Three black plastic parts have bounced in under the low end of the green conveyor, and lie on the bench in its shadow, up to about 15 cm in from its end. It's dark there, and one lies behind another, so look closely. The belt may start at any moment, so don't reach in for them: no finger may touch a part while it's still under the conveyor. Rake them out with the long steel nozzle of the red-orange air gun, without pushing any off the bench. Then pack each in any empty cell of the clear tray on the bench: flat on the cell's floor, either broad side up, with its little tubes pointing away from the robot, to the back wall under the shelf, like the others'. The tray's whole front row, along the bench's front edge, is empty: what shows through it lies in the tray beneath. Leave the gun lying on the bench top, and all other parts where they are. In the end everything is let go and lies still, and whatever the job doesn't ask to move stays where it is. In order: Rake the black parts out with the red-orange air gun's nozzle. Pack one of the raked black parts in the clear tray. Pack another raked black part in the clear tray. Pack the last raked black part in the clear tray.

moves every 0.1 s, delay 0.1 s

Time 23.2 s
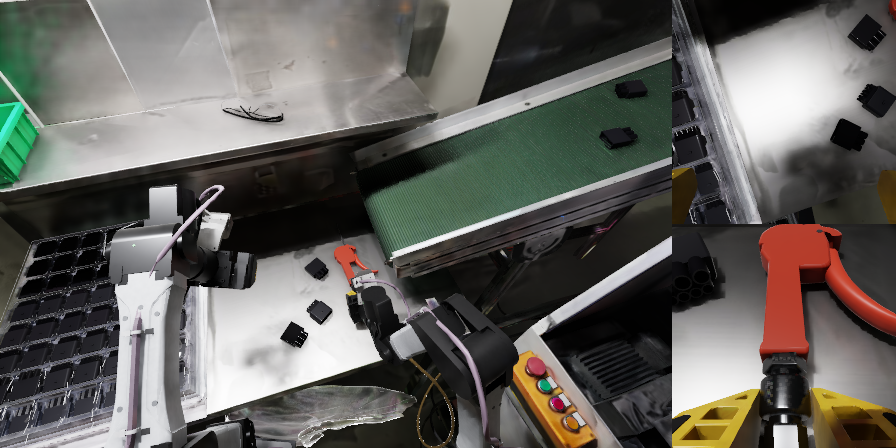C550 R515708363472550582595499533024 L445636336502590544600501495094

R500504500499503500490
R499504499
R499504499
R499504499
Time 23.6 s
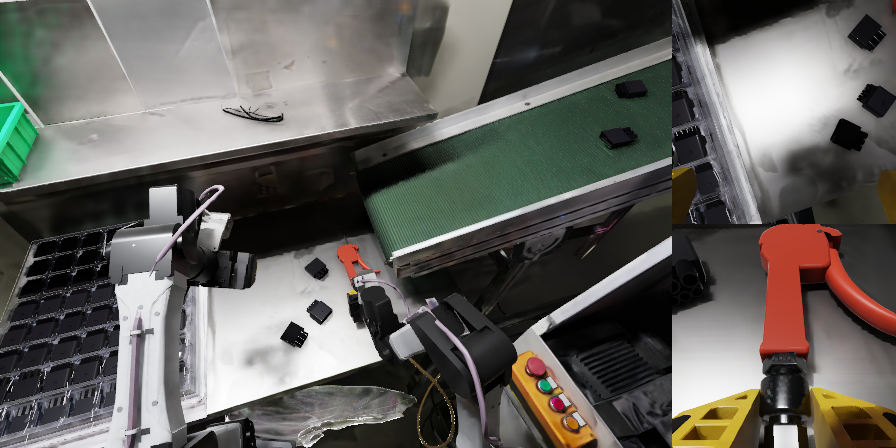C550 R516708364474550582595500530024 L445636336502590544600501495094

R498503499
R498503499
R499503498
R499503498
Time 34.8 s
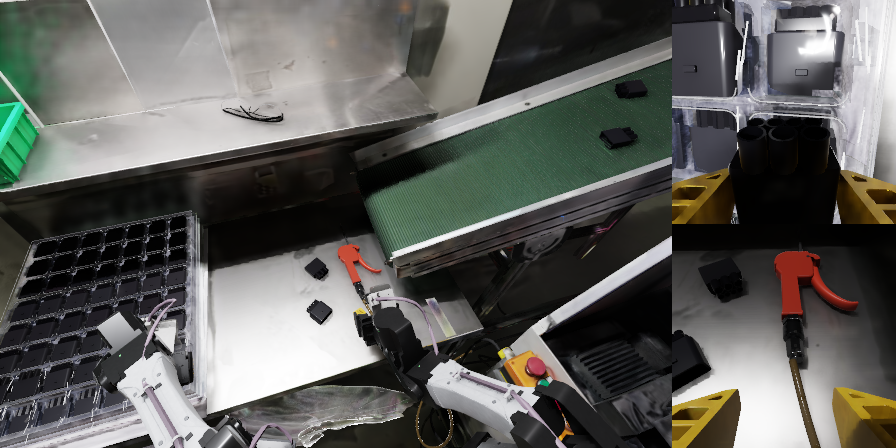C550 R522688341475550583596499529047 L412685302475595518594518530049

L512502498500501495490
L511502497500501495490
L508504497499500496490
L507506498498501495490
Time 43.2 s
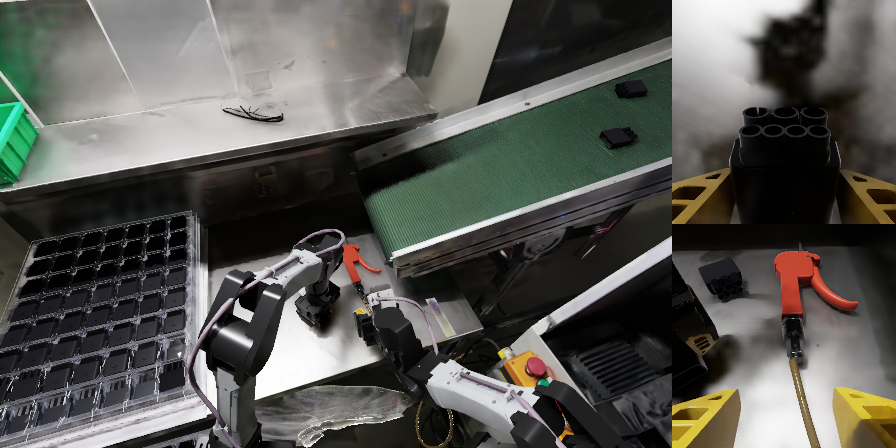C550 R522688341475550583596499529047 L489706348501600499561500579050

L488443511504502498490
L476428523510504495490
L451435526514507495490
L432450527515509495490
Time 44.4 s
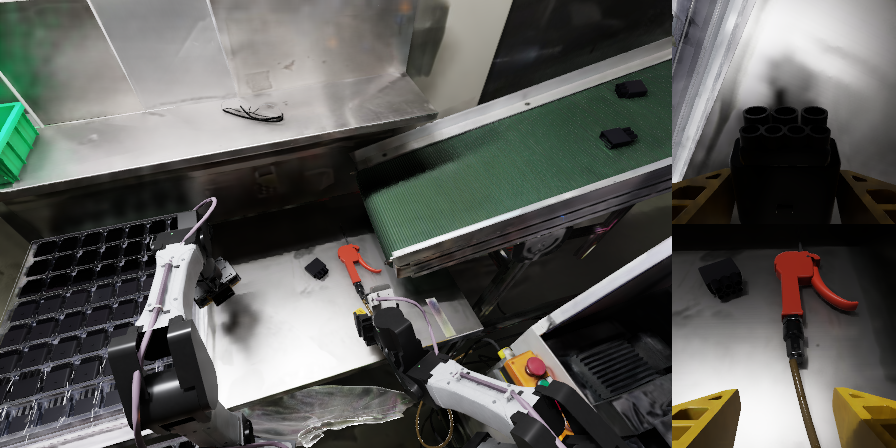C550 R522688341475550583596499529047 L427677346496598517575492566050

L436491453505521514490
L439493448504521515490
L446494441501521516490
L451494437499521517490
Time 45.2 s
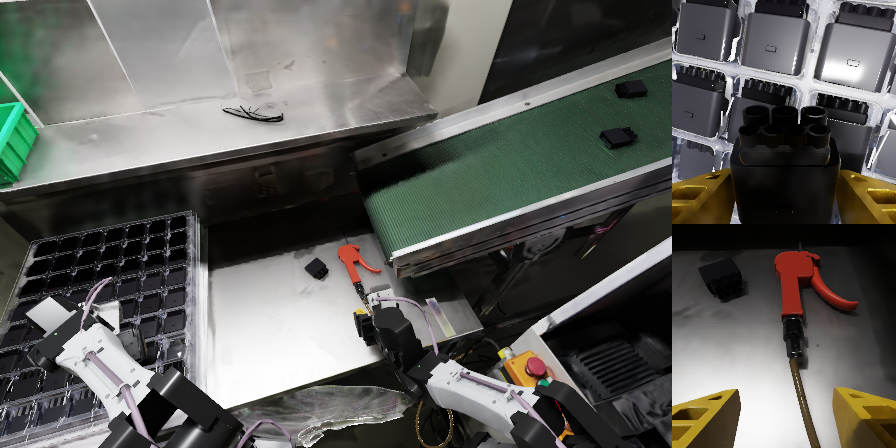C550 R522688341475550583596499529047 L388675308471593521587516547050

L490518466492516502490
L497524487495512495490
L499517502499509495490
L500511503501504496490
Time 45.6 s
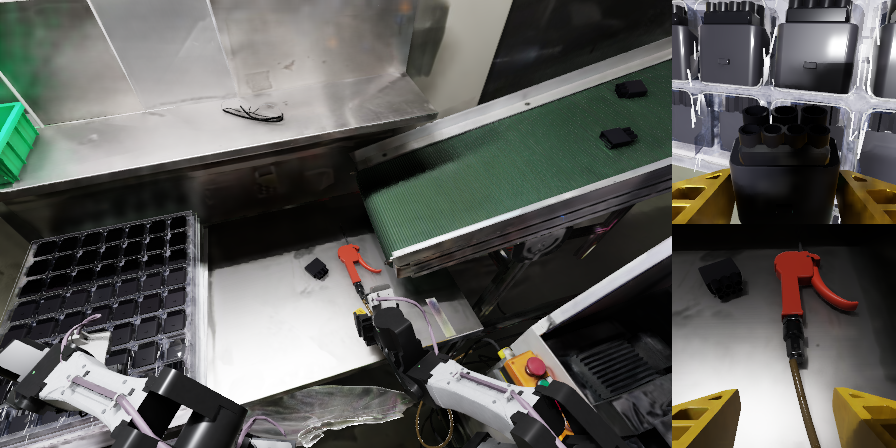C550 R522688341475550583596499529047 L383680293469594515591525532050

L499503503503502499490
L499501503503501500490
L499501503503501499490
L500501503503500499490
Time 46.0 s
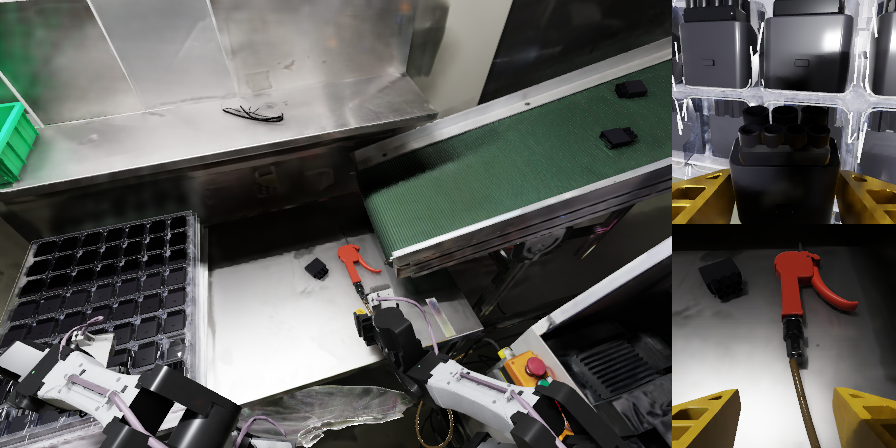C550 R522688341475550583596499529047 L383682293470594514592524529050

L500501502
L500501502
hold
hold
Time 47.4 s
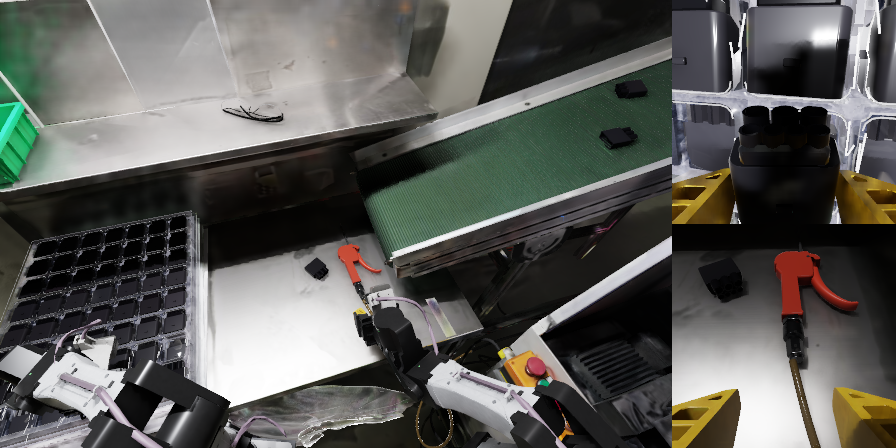C550 R522688341475550583596499529047 L383686293477596515593518531050

L510500498499500496490
L510500497498500496490
L507499497498500497490
L506501497498500497490
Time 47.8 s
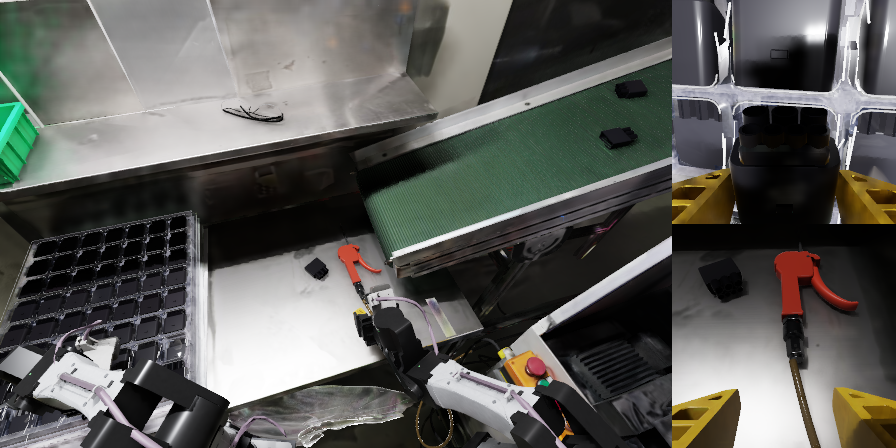C550 R522688341475550583596499529047 L384687293479597514594516531050

L505504497497500497490
L502508497497500496490
L500512498497500496490
L500510499497500496490
L502508499498501496490
L502508499498501497490
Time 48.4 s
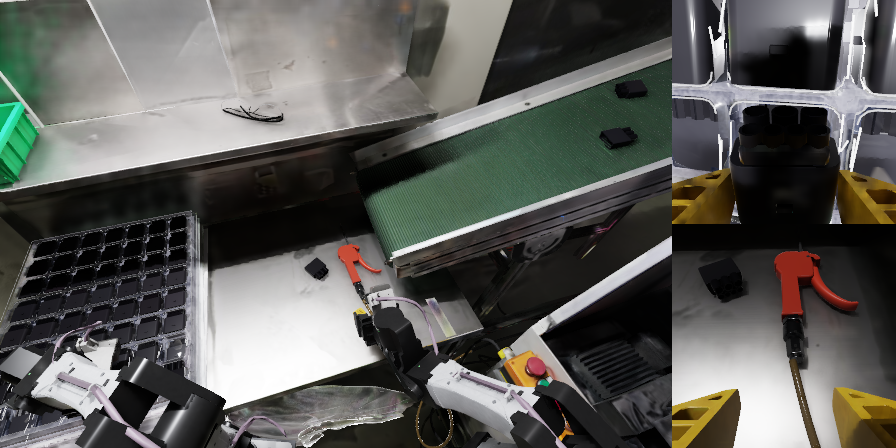C550 R522688341475550583596499529047 L384688293481597513594515531050

L502507499498501497490
L502508499498500497490
L502508499498500497490
L502507499498500497490
L502507499498501497490
L502507499498501497516
L502507499498501497516
L503508499498500496511
L506509500498501495500
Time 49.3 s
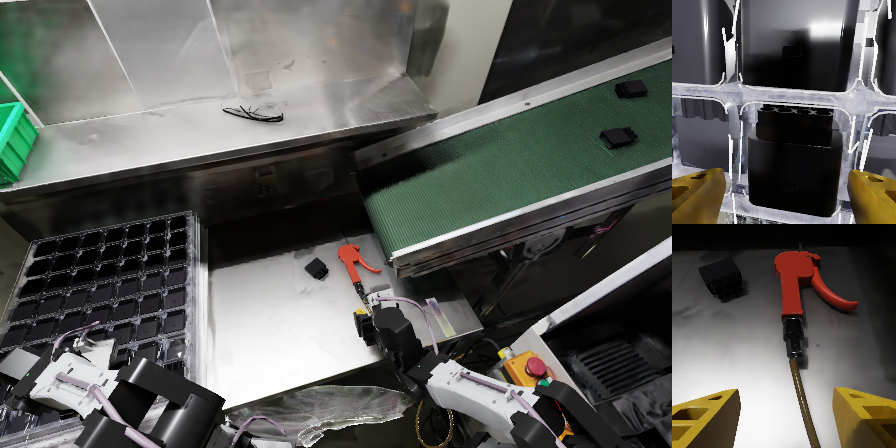C550 R522688341475550583596499529047 L383688292479597513594516532063

L506509500498501495500
L506509500498501495500
L506505500498501497500
L505502500498501498500
L505493500499501501500
L504485500500501505500
L503470503500503505500
L500455507500505504500
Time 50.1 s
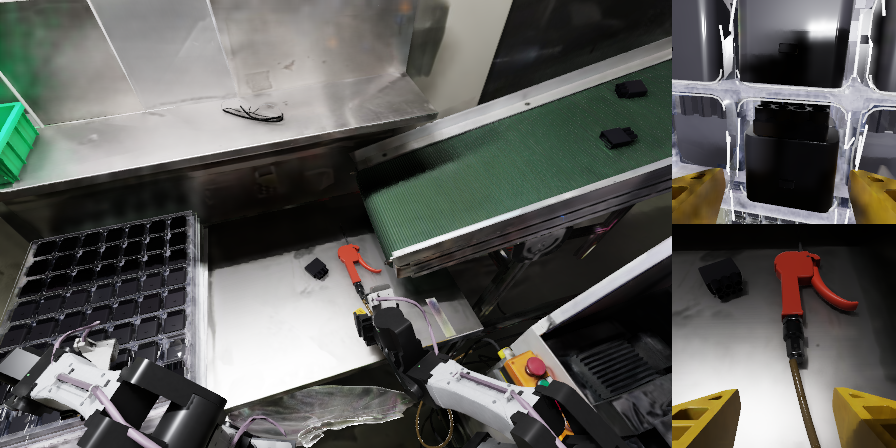C550 R522688341475550583596499529047 L384687292479597513594516532063

L494454535498520504500
L485456565497536507500
L495471584494548505505
L504482586493551503505
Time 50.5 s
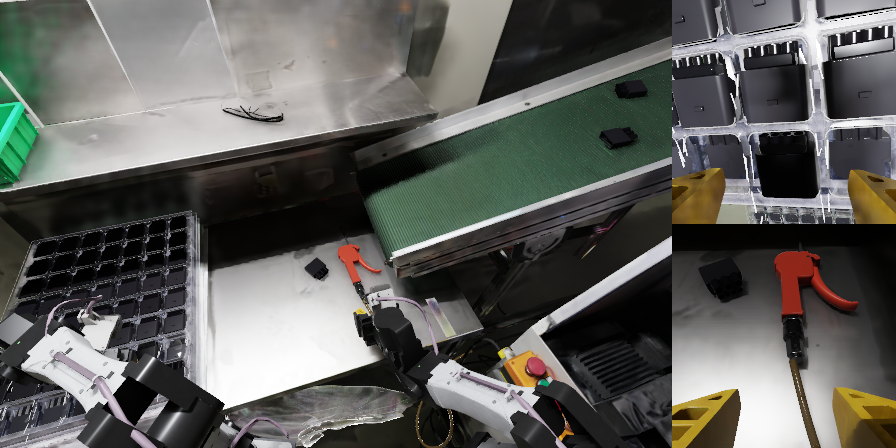C550 R522688341475550583596499529047 L385676304483597515598516510064

L514485585493551504500
L519486584494550506500
L529489581494550506500
L534491578495549506500
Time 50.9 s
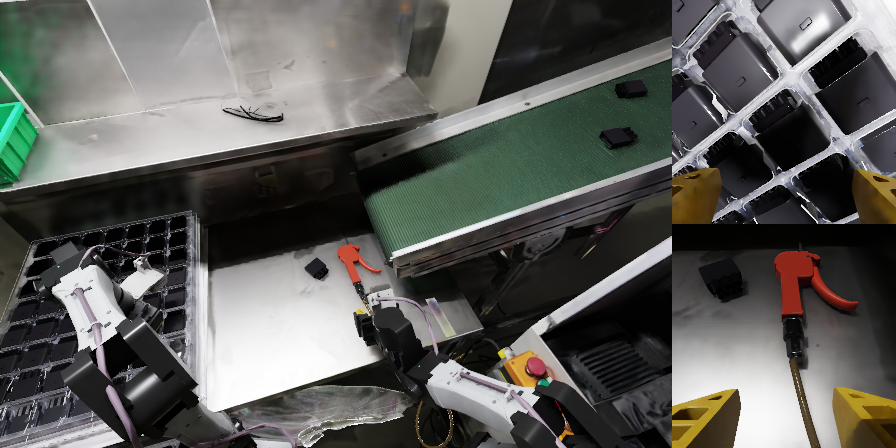C550 R522688341475550583596499529047 L391674329492598516592514463068

L542494574495548506505
L547496571496547506505
L555499565496546506500
L559501561497545506500
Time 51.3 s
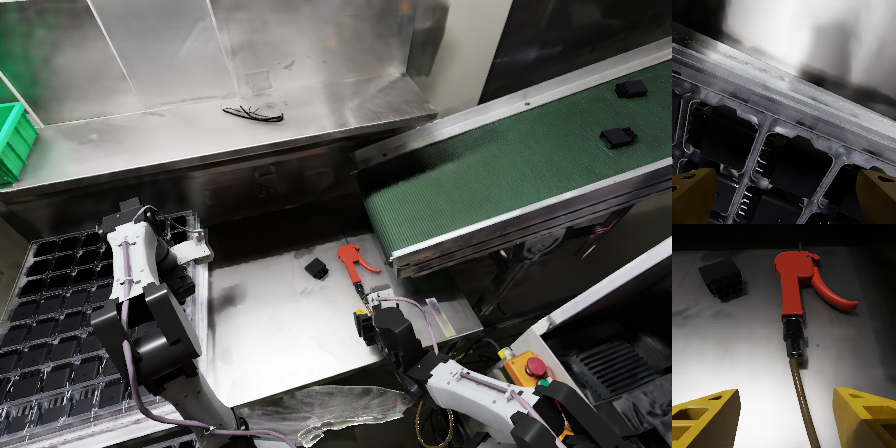C550 R522688341475550583596499529047 L407675354498599514561512422072

L565504554497544506500
L568506550498544506500
L572509542498543506500
L574511538498542506500
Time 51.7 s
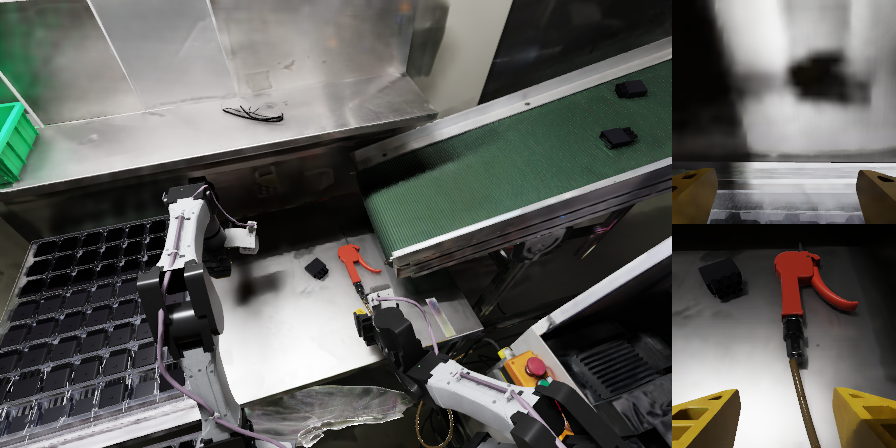C550 R522688341475550583596499529047 L433679373502600509513509401072

L577513530498541505500
L579515526498541505500
L581516517498541505500
L582516513499541505500
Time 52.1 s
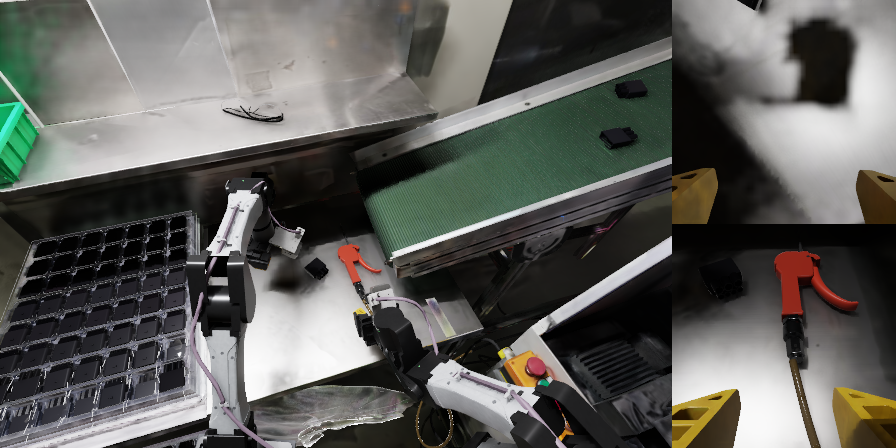C550 R522688341475550583596499529047 L460686381503600504470505405072

L574515507499537505500
L566513503500533504500
L539506502501521504500
L517499502502512503500
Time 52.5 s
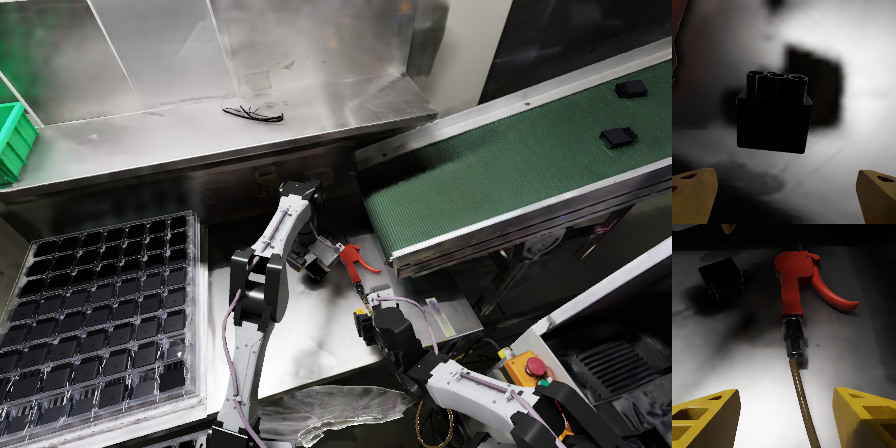C550 R522688341475550583596499529047 L485693381502600500438501422072

L504494504503506503500
L499493505503503503500
L499494505503503503500
L500493505503502502500
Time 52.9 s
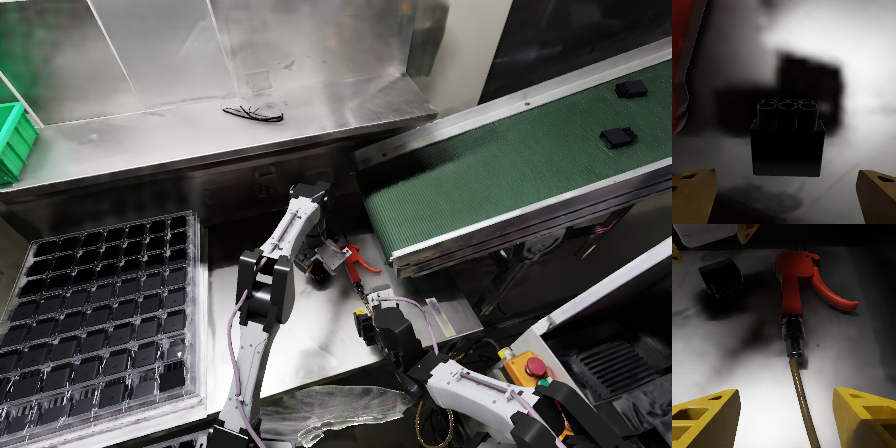C550 R522688341475550583596499529047 L488694380501600500433501426072

L500495503502502502500
L500498501
hold
hold
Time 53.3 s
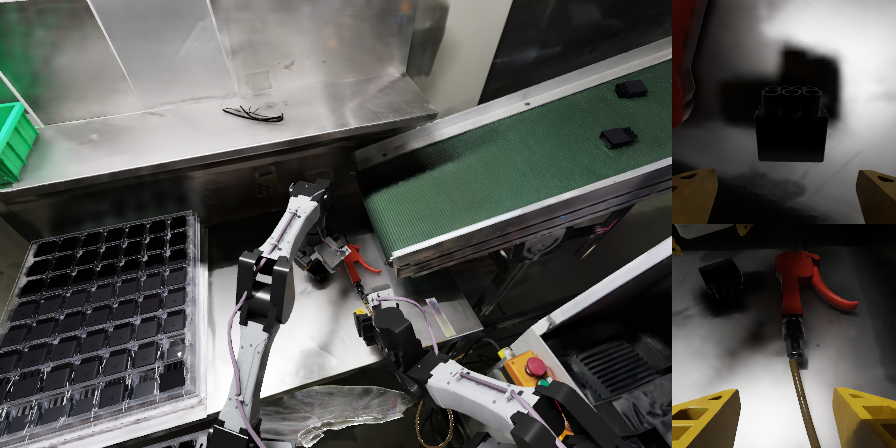C550 R522688341475550583596499529047 L488692382500600503432502427072

hold
hold
L500515499
L500530499499501500500
L498538494
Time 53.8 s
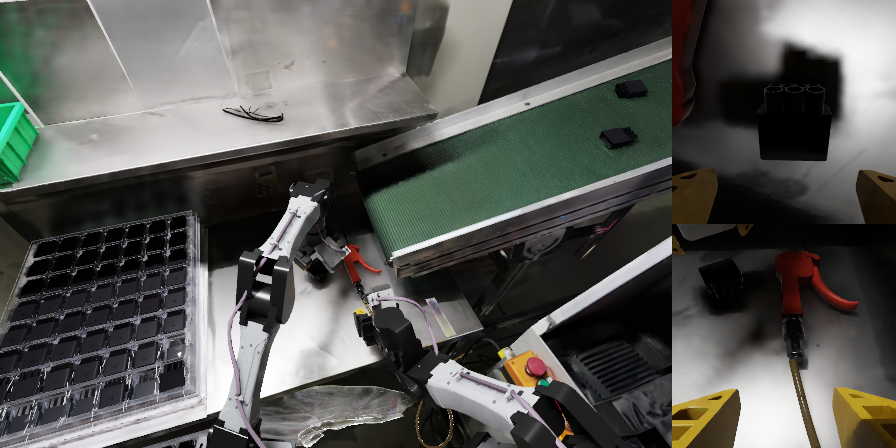C550 R522688341475550583596499529047 L488694383500600504432503427072

L498535491497501500500
L498522492
L498510492
L499502494
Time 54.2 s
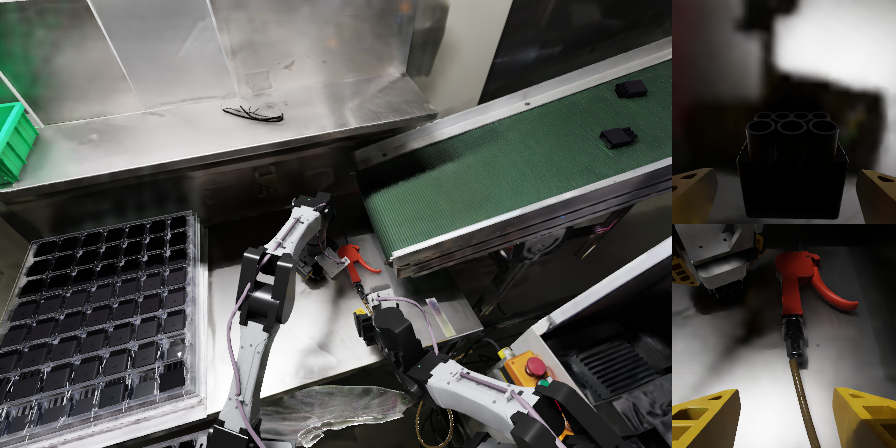C550 R522688341475550583596499529047 L487704382499600502431501428072

L500501495
L500500495
L500500495
L500498496
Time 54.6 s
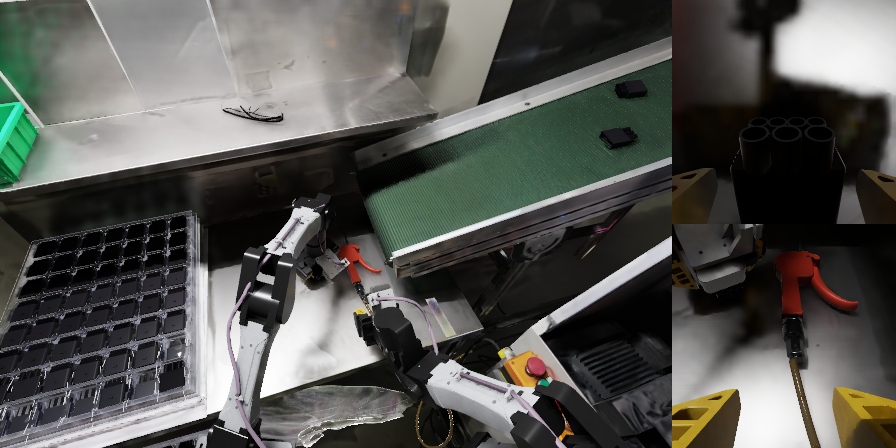C550 R522688341475550583596499529047 L487706381499600501431500428072

L501495498
L502493500
L502492501
L502492502
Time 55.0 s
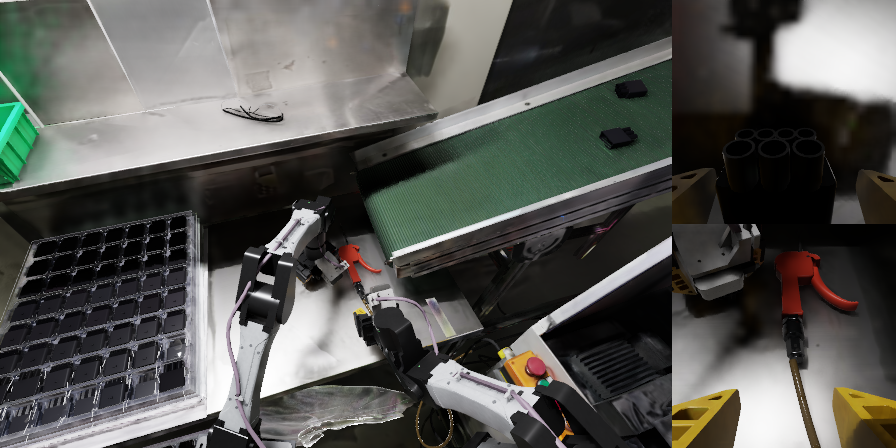C550 R522688341475550583596499529047 L487706380499600500431499428072

L501495501
hold
hold
hold
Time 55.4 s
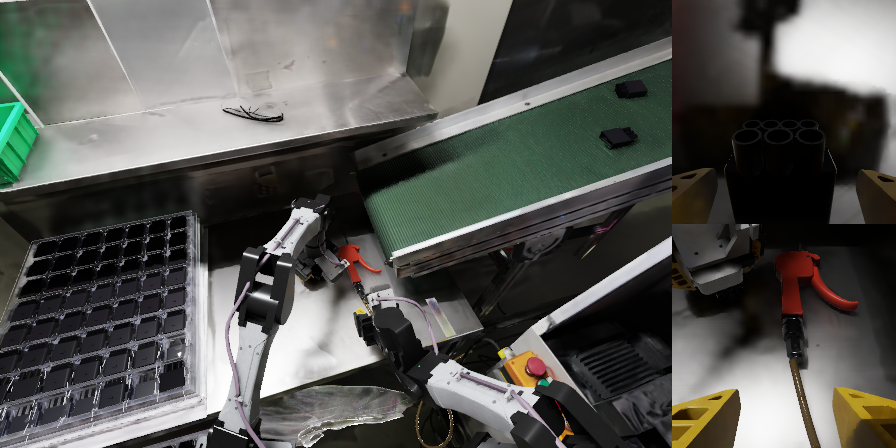C550 R522688341475550583596499529047 L487705381499600502431501428072

L501500500500500500468
L500500500500500500468
L500500500500500500484
L500500500500500500491
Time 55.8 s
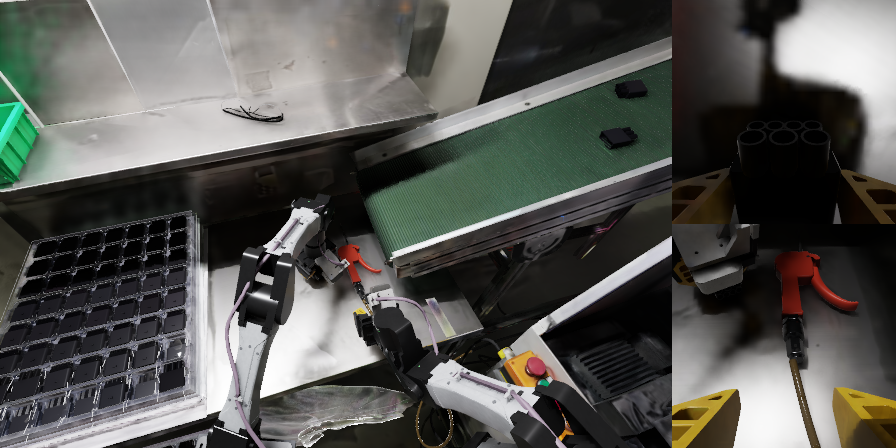C550 R522688341475550583596499529047 L487705381500600502431501428050

L500500500500500500491
L500500500500500500491
L500483502
L501466504
L488446510503495499490
L474441515505489498490
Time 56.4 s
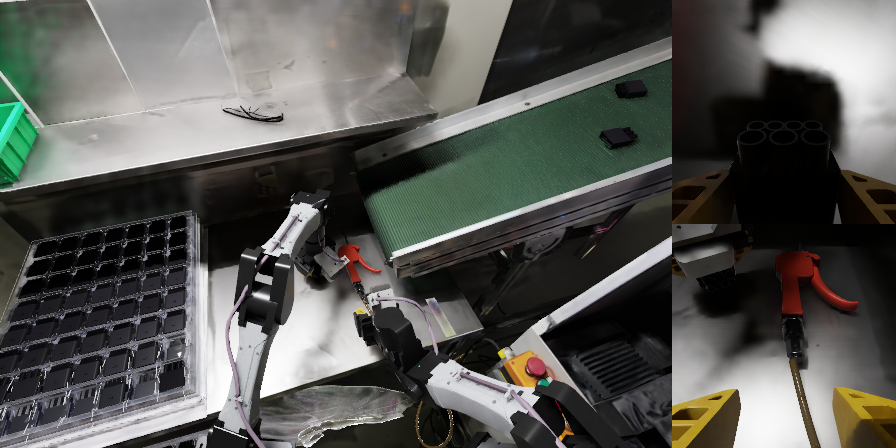C550 R522688341475550583596499529047 L487697379499600500431499428050

L448460513504479498490
L426478518506471498490
L414492510503466498490
L413489503504465498490
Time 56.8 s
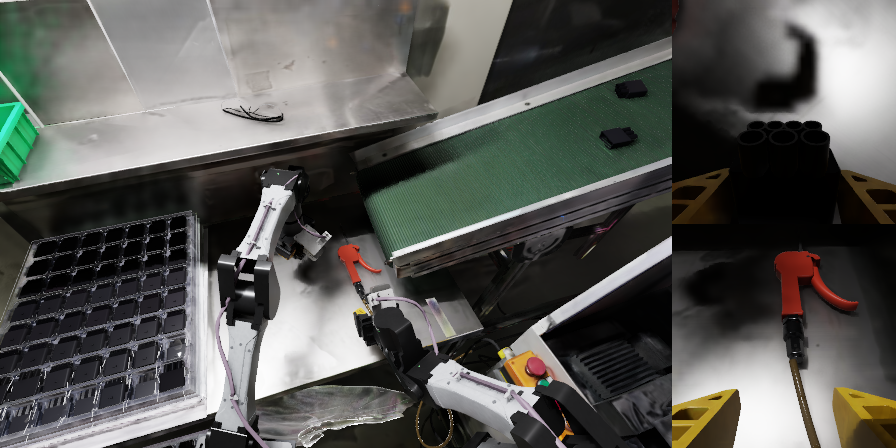C550 R522688341475550583596499529047 L470683384501600504447504416050

L418486494504465498490
L421485490505465497490
L421488483505465497490
L420491479504464497490
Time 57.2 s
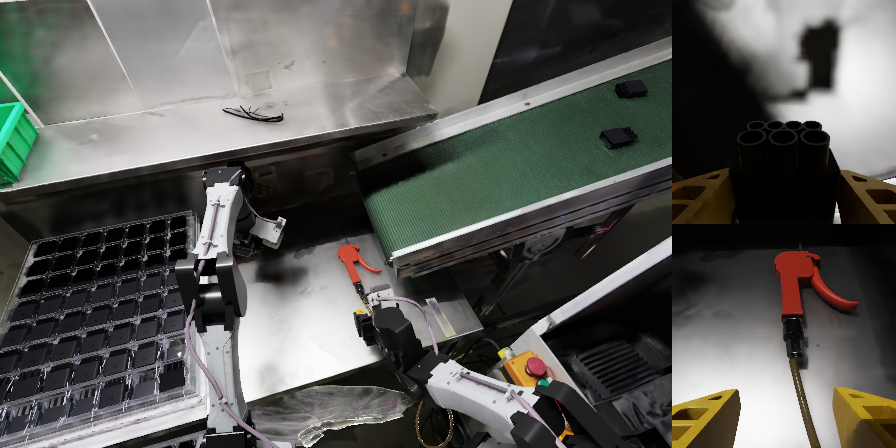C550 R522688341475550583596499529047 L441678384500599510481510402050

L422493472504464497490
L424494469505464497490
L428495462505464497490
L430496458505464497490
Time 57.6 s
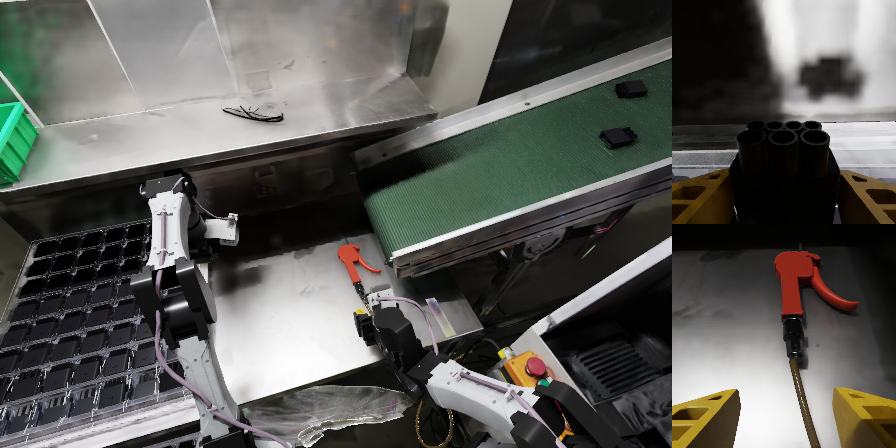C550 R522688341475550583596499529047 L413675376497599516519516403050

L433497452505464497490
L436498448505464497490
L440499443505463497490
L444499440506463498490
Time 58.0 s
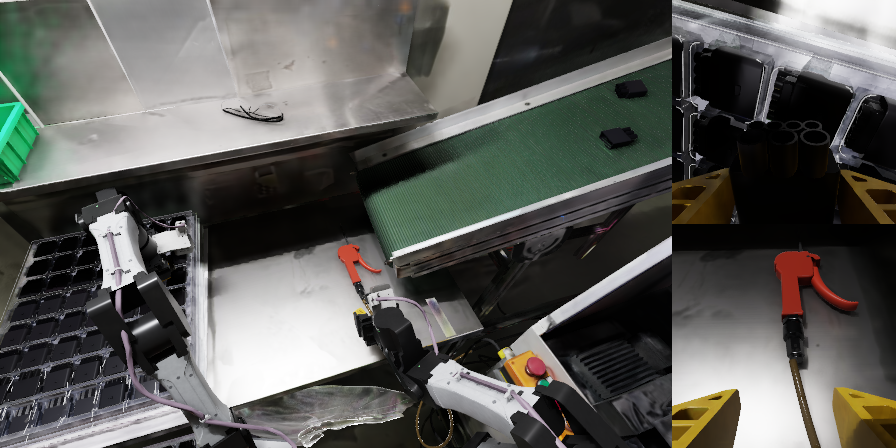C550 R522688341475550583596499529047 L389674361492598520554521419050

L449500435507463498490
L453501432507463498490
L459501428507463498490
L463502426507462498490
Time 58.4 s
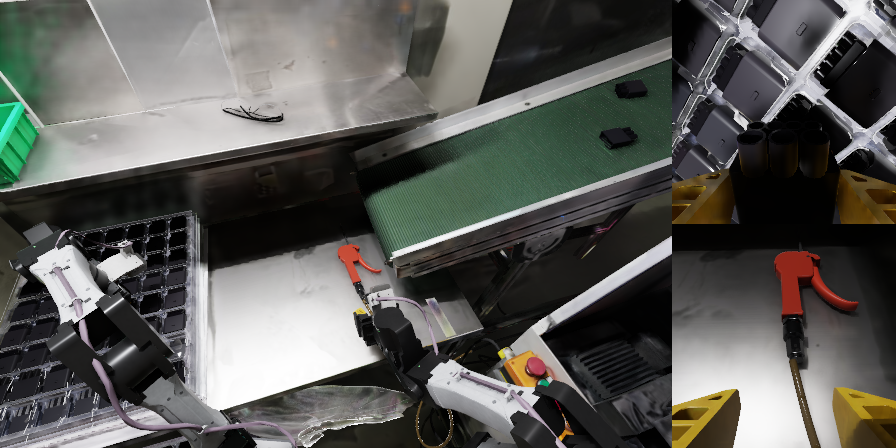C550 R522688341475550583596499529047 L370673339483596522581526448049

L470504424507462498490
L474504422508462499490
L482505420508462499490
L487506419509462499490
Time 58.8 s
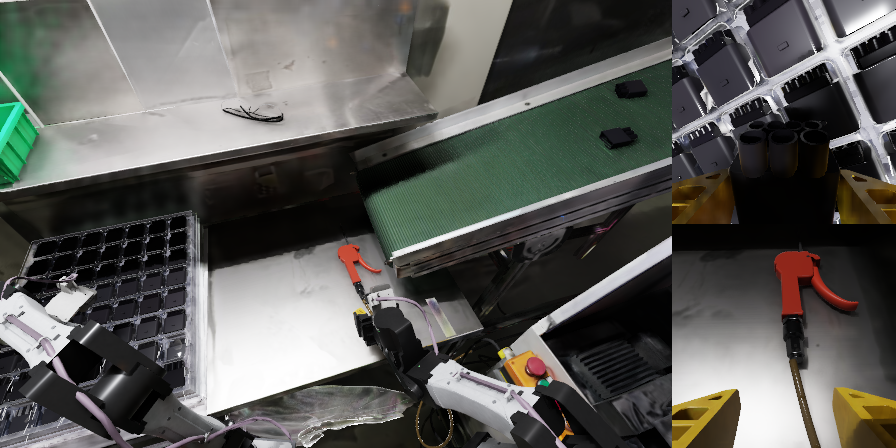C550 R522688341475550583596499529047 L358673317475594521594529481049

L493512428508465498490
L497518437507469496490
L501527464504480493490
L501533484502489491490
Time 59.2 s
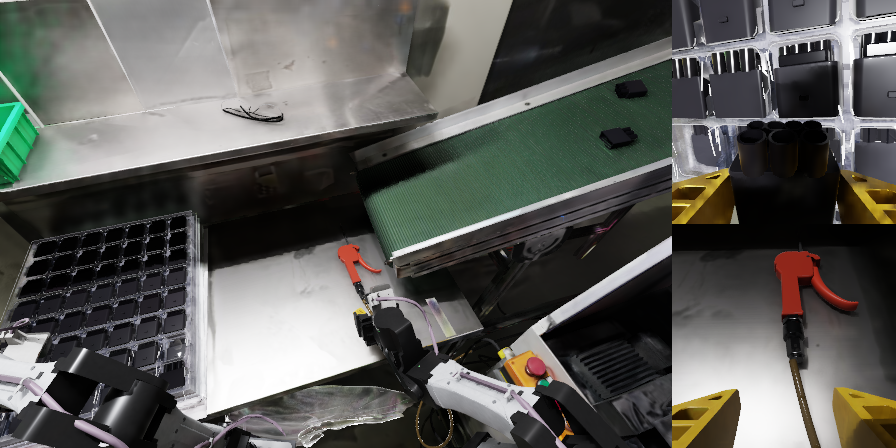C550 R522688341475550583596499529047 L353675289467593516593529523049

L500526497501495493490
L500522500501497493490
L501520500501498494490
L500517500501498495490
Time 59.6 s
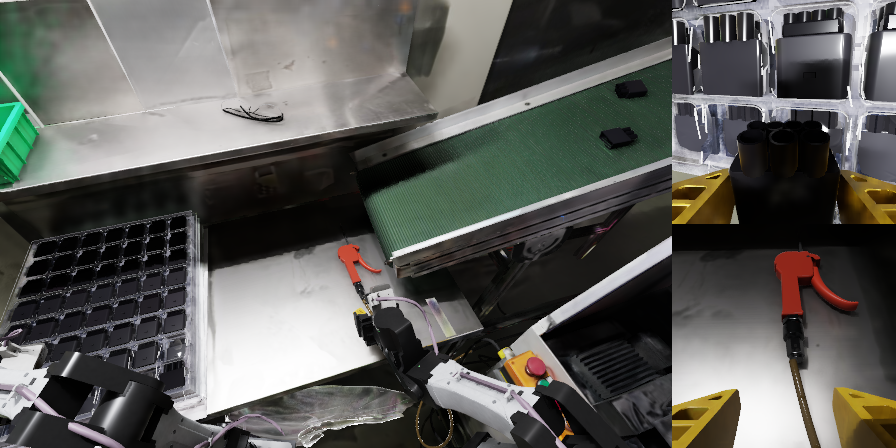C550 R522688341475550583596499529047 L353678287469594515592526528049

L500517501500498495490
L500517500500498495490
L500514500500499496490
L500508500
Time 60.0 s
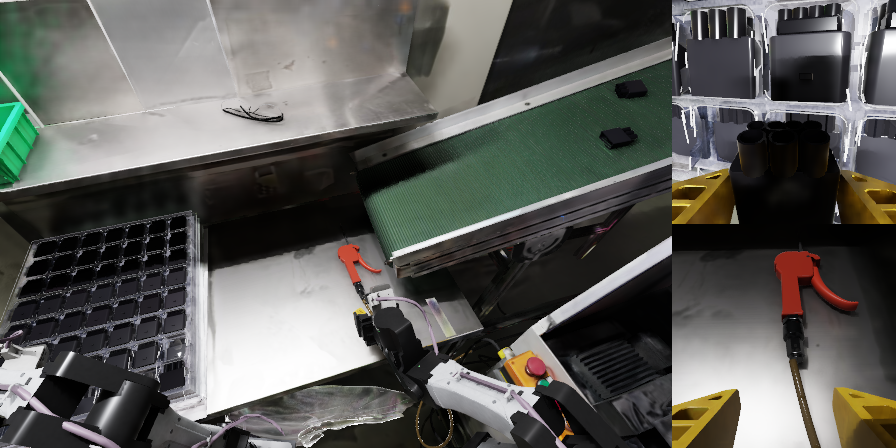C550 R522688341475550583596499529047 L353680287471595515593524529049

L500503500
hold
hold
hold
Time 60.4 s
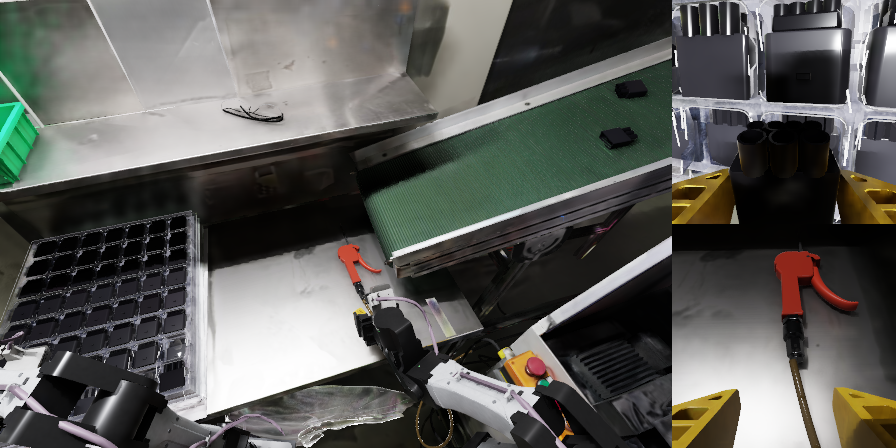C550 R522688341475550583596499529047 L353682287473595515593522530049

L501505500500499498490
L501510500500498496490
L501511500500498496490
L500510499500499497490
L502504499
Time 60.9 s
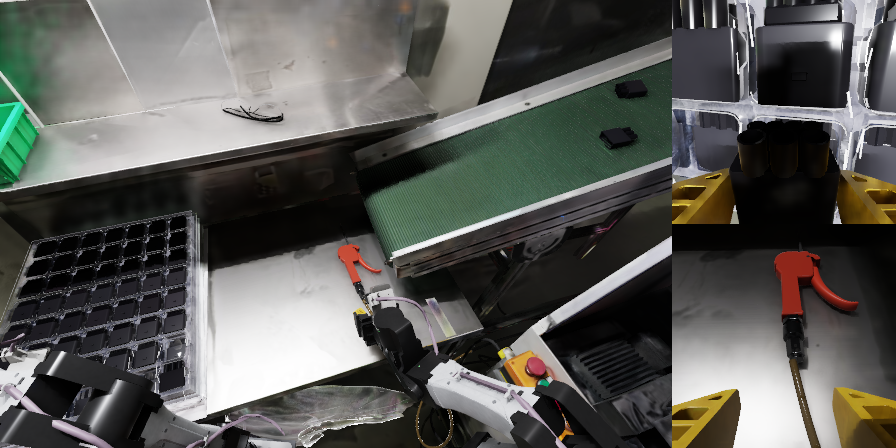C550 R522688341475550583596499529047 L353685287476596514593519531049

L503502500500500498490
L507503499499501496490
L510503498498501495490
L511503497498501495490
L512504495497501494490
L510506495497501495490
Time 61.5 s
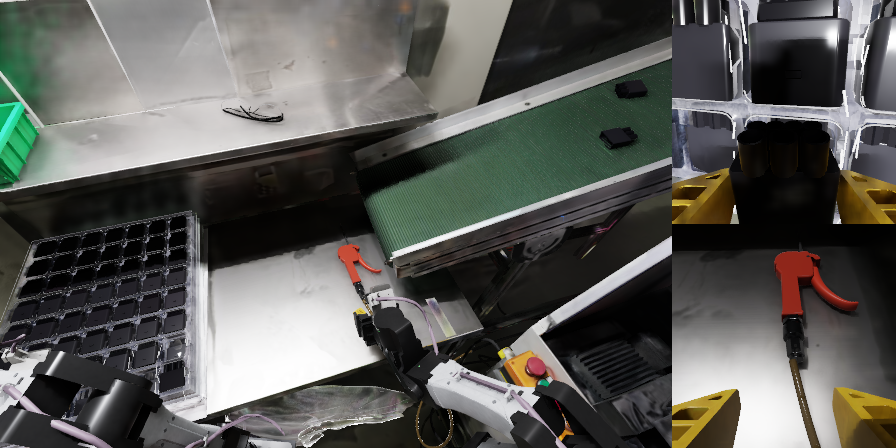C550 R522688341475550583596499529047 L354686287477596514593518531049

L505507495497501496490
L502511496497501496490
L500515497497501496490
L500511498498501497490
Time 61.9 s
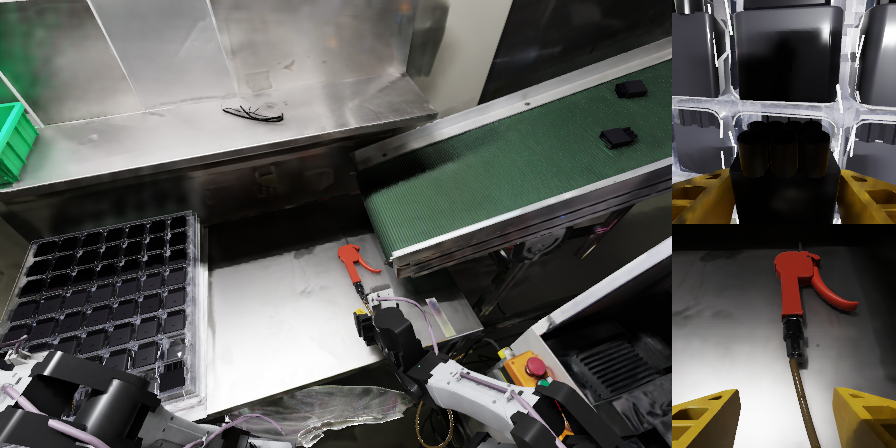C550 R522688341475550583596499529047 L355687286480597513594515530049

L502509498498501497490
L502509497498501497490
L503509497498500497490
L503509498498501497490
L503509498498501497490
L502509497498501497490
L502508497498500497490
L502505498498500498490
L502501498499501499490
L501493497499500502490
L501485498499500504490
L498471500501501510490
L494457502503502516490
L494469502503502512490
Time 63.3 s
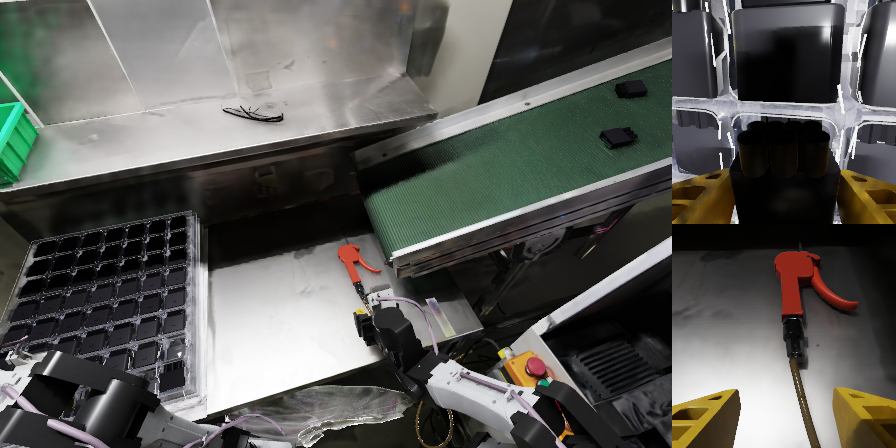C550 R522688341475550583596499529047 L355688286480597513594516530049

L496488502502502505490
hold
hold
L499498500
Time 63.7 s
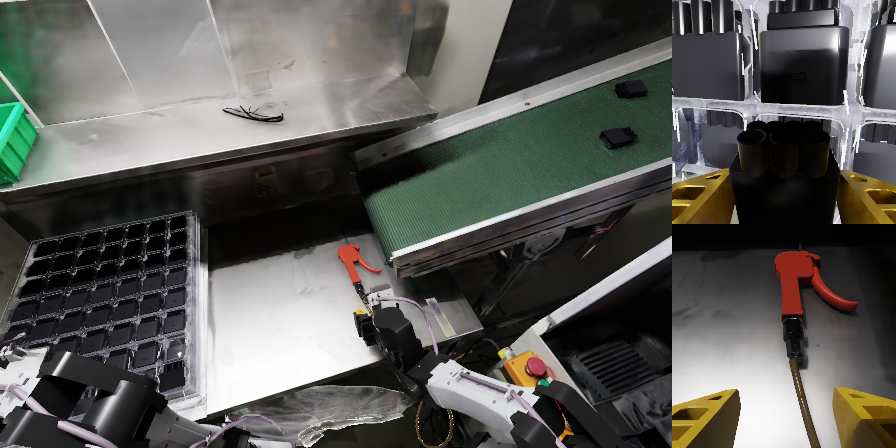C550 R522688341475550583596499529047 L354683287473595515593521530049

L499496500
L499496500
L499496499
L499496499
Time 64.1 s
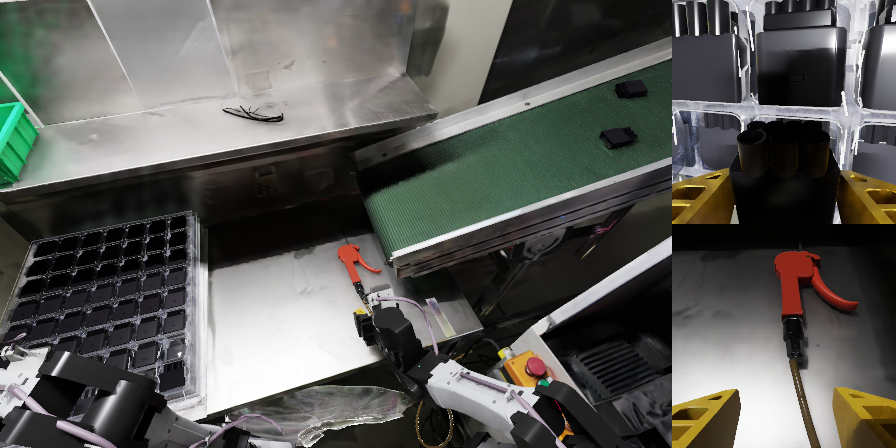C550 R522688341475550583596499529047 L354684287474595516593521529049

L499496499
L499496499
L499496499
L499496499
L499496500
L499496500
L499497500
L499497500
L499497500
L499497500
L499497500
L499497500
L499497500
L499498500
hold
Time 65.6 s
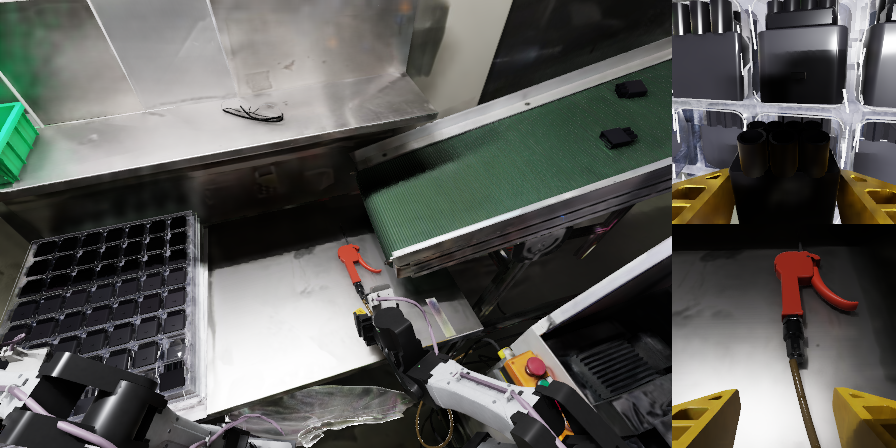C550 R522688341475550583596499529047 L354683287473595516593522529049

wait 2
L500500501501499500490
L501501501501498499490
L501504501501498498490
L500506501501498497490
L502507501501498497490
L503506501501499496490
L507507499500499495490
L510508498499499494490
L509508497498499494490
L509507496498499494490
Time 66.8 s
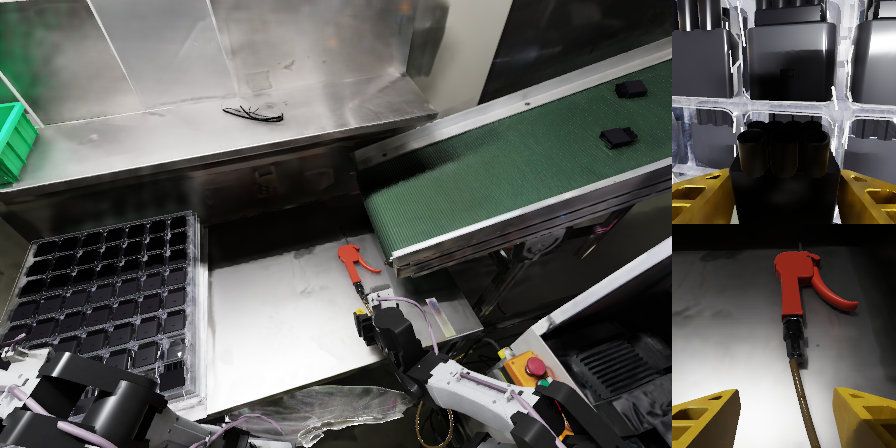C550 R522688341475550583596499529047 L355683287476596516594519529049

L506509496497499495490
L504511496497499495490
L501516497497499495490
L498520497498500495490
L500520497498500494490
L501519497498499494490
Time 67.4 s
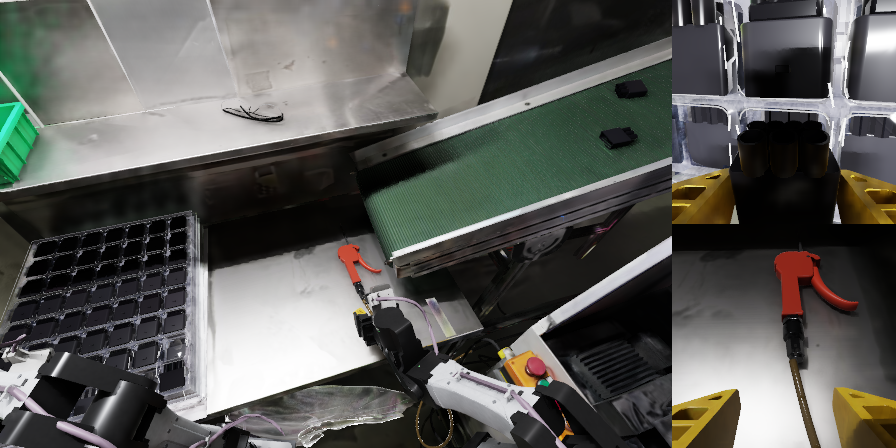C550 R522688341475550583596499529047 L356684286477596516594518530049

L501515498498499495490
L501514499498500496490
L501514499498500496490
L501514499498500496490
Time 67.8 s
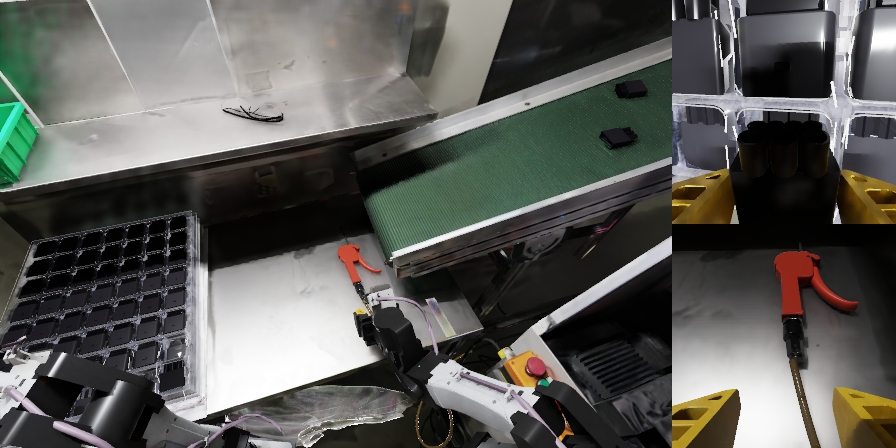C550 R522688341475550583596499529047 L355685286478596515594517530049

L502512499498500496490
L502508499499500497490
L502505499
L502504499
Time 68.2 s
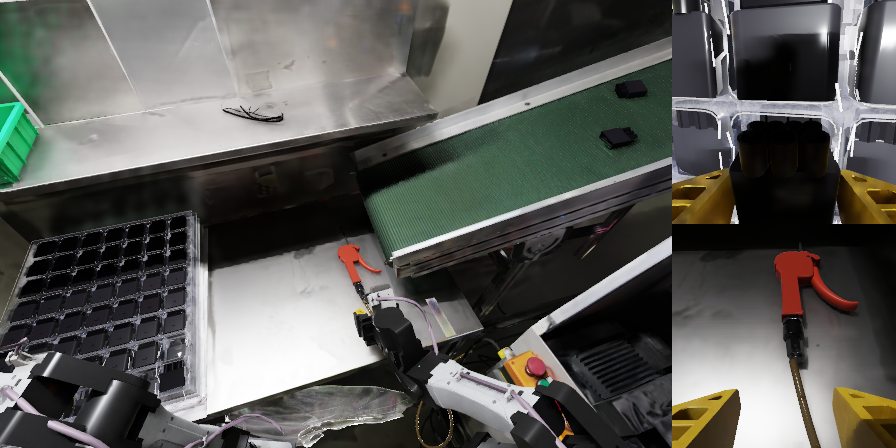C550 R522688341475550583596499529047 L355687286479597515594516529049

L502504499
L502504499
L502504499
L502503499
L502503499499500499516
L501503500499500499516
